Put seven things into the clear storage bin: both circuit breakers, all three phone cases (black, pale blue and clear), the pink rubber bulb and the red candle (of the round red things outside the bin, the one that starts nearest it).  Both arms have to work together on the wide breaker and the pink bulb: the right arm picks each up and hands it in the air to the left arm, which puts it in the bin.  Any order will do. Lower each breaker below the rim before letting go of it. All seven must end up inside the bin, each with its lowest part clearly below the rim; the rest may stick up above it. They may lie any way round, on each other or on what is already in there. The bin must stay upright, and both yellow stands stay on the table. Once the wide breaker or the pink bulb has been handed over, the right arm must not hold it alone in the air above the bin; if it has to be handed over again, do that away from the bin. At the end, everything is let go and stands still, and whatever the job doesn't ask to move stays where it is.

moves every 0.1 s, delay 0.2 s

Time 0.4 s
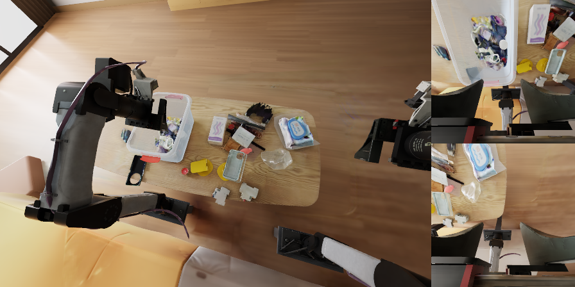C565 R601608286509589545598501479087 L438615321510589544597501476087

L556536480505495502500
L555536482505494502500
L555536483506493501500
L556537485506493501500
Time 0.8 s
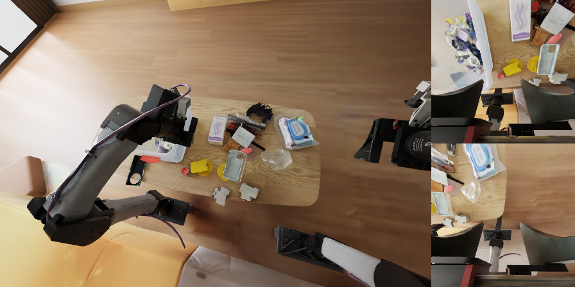C565 R601608286509589545598501480087 L460628314511588546595505468087

L557541484505494502500
L557541484505494502500
L556539485505495502500
L556538485506495501500
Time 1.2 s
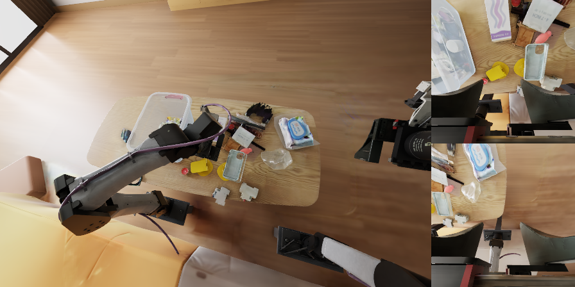C565 R601608286509589545598501480087 L481641307509586549594509467087

L551534487506496500500
L547527490506496499500
L537514496506496498500
L532504500506497496500
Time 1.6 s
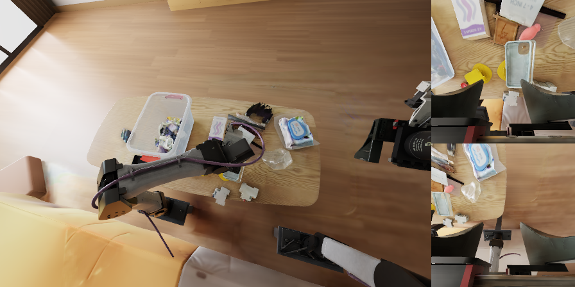C565 R601608286509589545598501480087 L498657300505586551593514467087

L523495503506498495500
L517492504505498495500
L513491504504499496500
L512491504504499496500
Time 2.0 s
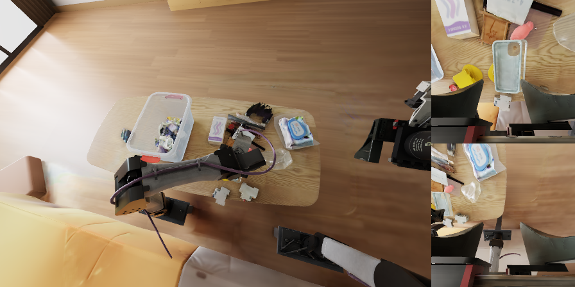C565 R601608286509589545598501480087 L504662298503585553594516469087

L511492504504500496500
L511492504504500497500
L508493502503500498500
L505496502
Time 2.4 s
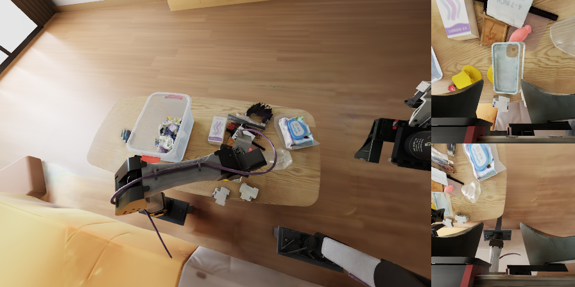C565 R601608286509589545598501480087 L506661299504584555594515470087

L501499501
hold
hold
hold
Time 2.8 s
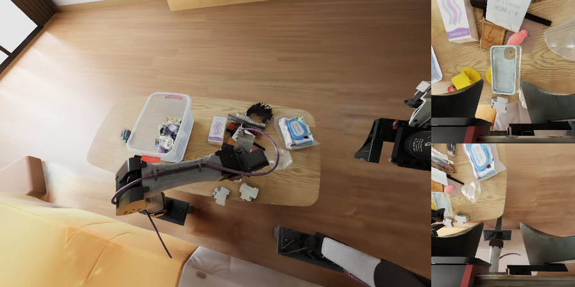C565 R601608286509589545598501480087 L507660299505582556595514470087

L500504500498500496500
L499508500496500493500
L493514498494500492500
L486516495492501492500
L487514497493501494500
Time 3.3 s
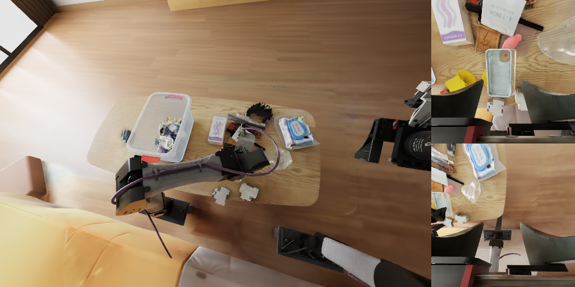C565 R601608286509589545598501480087 L510661300511582557595508470087

L489514496495501497500
L491515495496502499500
L490515496497501501500
L490512496497501501500
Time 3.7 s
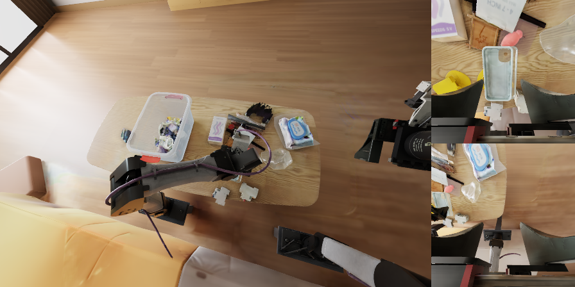C565 R601608286509589545598501480087 L509666300516583554596501471087

L490510497497501501500
L489509497497501502500
L490508497497501502500
L490507497497501502500
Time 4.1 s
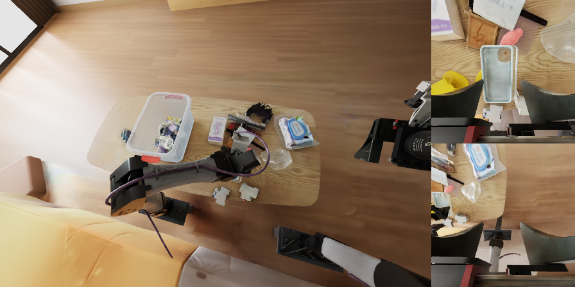C565 R601608286509589545598501480087 L509668299517583554596499471087

L490507497497501502500
L490507497497501502500
L492504498
L494502498
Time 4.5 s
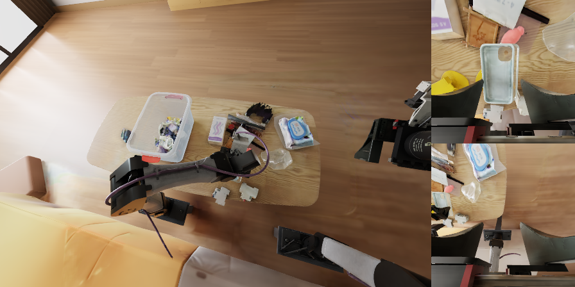C565 R601608286509589545598501480087 L509669299517583553596499471087

L498499498
L500497499
L500497500
L500497500
